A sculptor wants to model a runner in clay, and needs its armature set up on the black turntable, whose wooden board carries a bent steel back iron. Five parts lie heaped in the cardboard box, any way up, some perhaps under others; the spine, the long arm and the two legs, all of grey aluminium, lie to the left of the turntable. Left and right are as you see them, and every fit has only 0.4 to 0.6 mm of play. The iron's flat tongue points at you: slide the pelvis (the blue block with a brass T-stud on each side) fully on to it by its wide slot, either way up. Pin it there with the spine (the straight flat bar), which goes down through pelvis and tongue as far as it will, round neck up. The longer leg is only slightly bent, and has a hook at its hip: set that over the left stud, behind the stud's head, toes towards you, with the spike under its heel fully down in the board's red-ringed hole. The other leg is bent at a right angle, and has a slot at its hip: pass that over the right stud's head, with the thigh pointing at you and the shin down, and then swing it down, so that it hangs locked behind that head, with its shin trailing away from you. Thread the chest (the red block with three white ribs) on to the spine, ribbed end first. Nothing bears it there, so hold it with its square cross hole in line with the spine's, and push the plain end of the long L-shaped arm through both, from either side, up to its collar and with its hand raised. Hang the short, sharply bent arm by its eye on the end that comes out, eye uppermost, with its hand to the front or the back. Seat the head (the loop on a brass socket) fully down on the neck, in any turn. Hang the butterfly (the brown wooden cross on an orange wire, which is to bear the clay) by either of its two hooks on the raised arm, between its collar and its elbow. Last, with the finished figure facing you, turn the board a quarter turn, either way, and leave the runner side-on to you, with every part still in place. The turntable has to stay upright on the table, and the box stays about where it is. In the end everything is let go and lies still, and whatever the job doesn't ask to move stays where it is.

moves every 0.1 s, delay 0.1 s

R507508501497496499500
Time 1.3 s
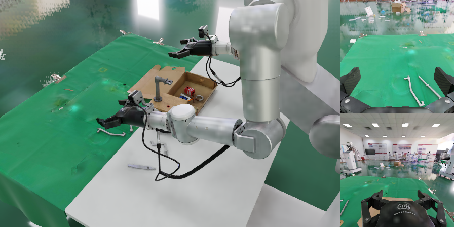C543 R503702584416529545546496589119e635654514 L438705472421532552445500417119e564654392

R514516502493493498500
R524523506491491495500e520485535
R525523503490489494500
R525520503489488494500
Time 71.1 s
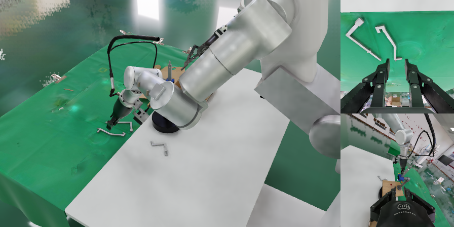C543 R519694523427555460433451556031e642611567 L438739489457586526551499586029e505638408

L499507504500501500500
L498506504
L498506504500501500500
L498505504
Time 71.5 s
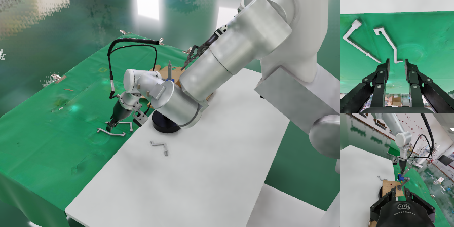C543 R519694523427555460433451556031e642611567 L437741490457586526552500585029e505639410

L499502503
L500500503
L501499503
L501499503
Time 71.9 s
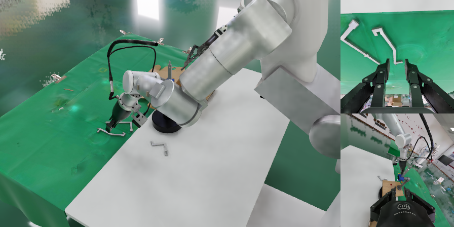C543 R519694523427555460433451556031e642611567 L436743490457587526552500585029e505639411

L501499503
L501499503
L501499503
L501500502
hold
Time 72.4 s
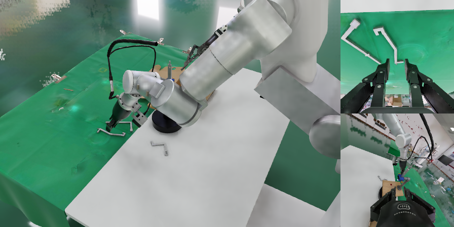C543 R519694523427555460433451556031e642611567 L436742491458587527552500585029e505639411

hold
hold
L499502501
L497505502
L497504501
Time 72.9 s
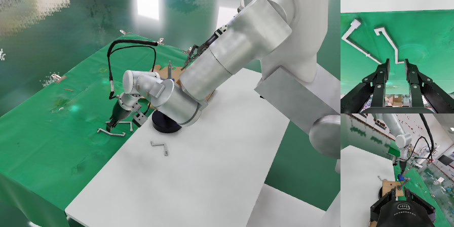C543 R519694523427555460433451556031e642611567 L436743491458587527553499585029e505639412

L497504501
L496505502499500501500
L497504501
L497505501
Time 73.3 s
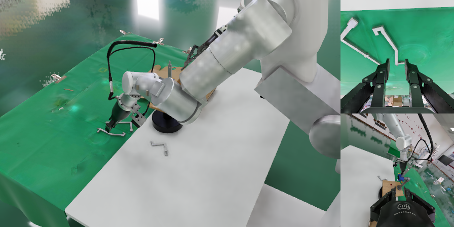C543 R519694523427555460433451556031e642611567 L435745492457586526553500585029e505639415

L496506501
L497504501
L497504501
L496505502
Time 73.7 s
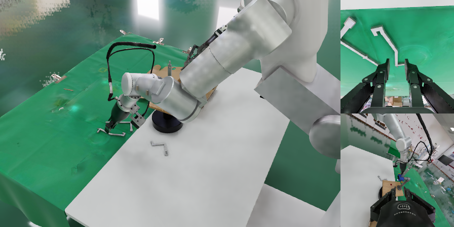C543 R519694523427555460433451556031e642611567 L434746493457586526553500585029e505640417

L497504501
L497504500
L497506501
L498505501
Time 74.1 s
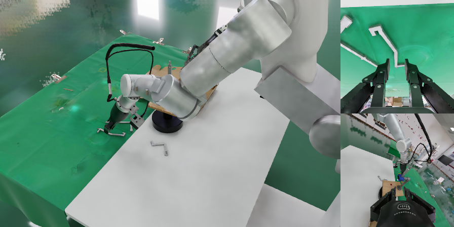C543 R519694523427555460433451556031e642611567 L433748493457586526553500585029e505640419

L497505500
L496505501
L497504501
L497504500
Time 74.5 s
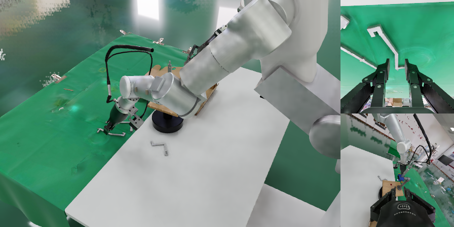C543 R519694523427555460433451556031e642611567 L432750494457586526553500585029e505640422

L497506500
L498505501
L498505500
L499505499
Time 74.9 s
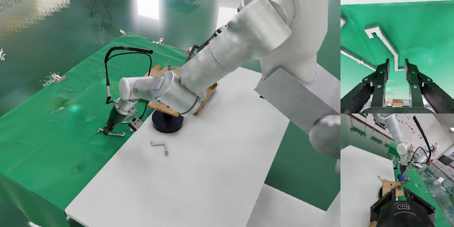C543 R519694523427555460433451556031e642611567 L431752495457586526553500585029e506640424

L500505499
L500505499
L500505499
L500505499
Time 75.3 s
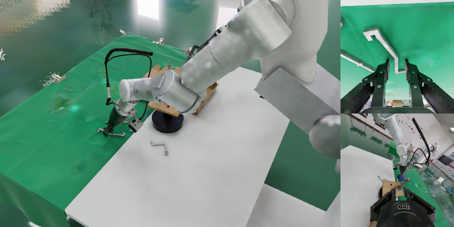C543 R519694523427555460433451556031e642611567 L431754495457586526553500585029e506641426

L500503499500499500472
L500501500500499500472
L500501498500500500481
L500501498500500500495
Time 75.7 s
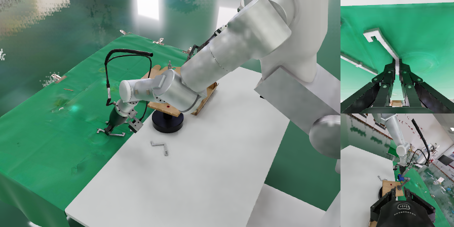C543 R519694523427555460433451556031e642611567 L431755495457586526552500585007e506641426

L500501498500500500495
L500501497499500500495
L500501498
hold
hold
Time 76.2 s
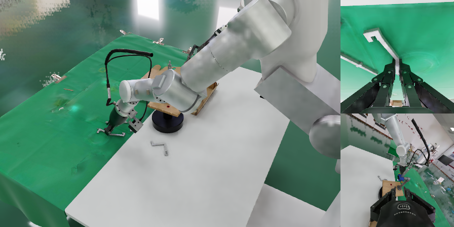C543 R519694523427555460433451556031e642611567 L431755495457586526552500585007e506641426

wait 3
R498508501502496500500 L500485499
R497517502504491500500 L500470500
R496512504503494500500 L498475505
R495514505505494498500 L501473509504497498495
R495522503509490497500 L504467504505493494495
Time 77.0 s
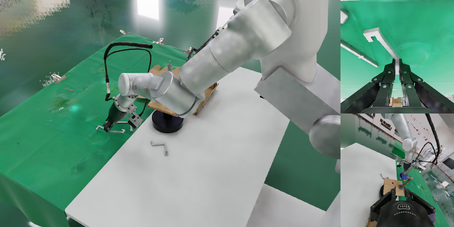C543 R519700524431558456427450547031e639616567 L432747494458587525551500586007e504639421

R493515504507493498500 L500471505505495496495
R493513502508496498500 L503475506506493494495
R496519501513496497500 L513477502507489490495
R495514496513497500500 L513472501509488489495
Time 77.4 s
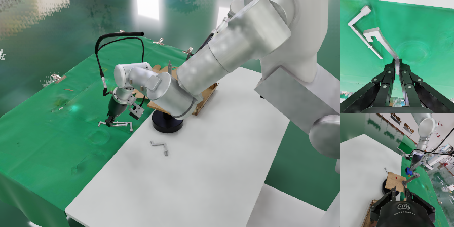C543 R518709526439567459421449533031e633618568 L435739493464590526540490591007e502636416

R495509494511499503500 L517474501509488488495
R498505493505499503500 L519477499509489488495
R500500492 L522479499509489488495
L524481497508489487495
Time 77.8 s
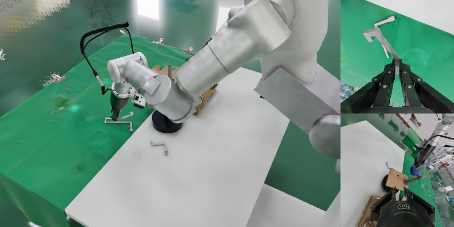C543 R516712524438570466422443525031e630619569 L443730492476592531521473594007e501634409

L526482498509490487495
L527482497509490487495
L528483495508490487495
L530483497508490487495
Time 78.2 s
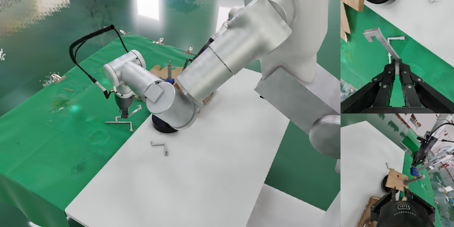C543 R516712524438570466422443525031e630619569 L455724490490591539499460592007e502633400

L531484497508490487495
L531485496508491486495
L531485495508491486495
L517490496505494492495
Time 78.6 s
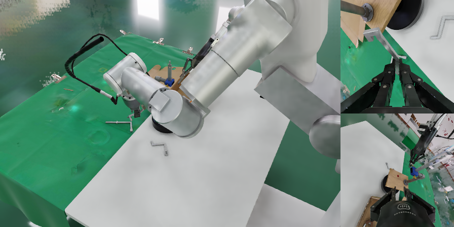C543 R516712524438570466422443525031e630619569 L468718488503587549477453585007e506632391

L519491498504494492495
L527486501506492488495
L519490499504495492495
L518491498504494492495
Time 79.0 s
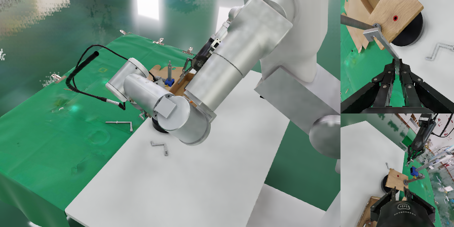C543 R516712524438570466422443525031e630619569 L478715486511583555462452579007e510631385

L527487501506492487495
L531488500506491485495
L529488501506491485495
L527490503506491485495
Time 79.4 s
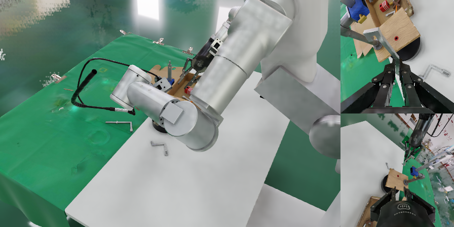C543 R516712524438570466422443525031e630619569 L490711486520575563445456571007e514630380

L524492504505490485495
L520494507506490485495
L516496509506491485495
L511500512506490485495
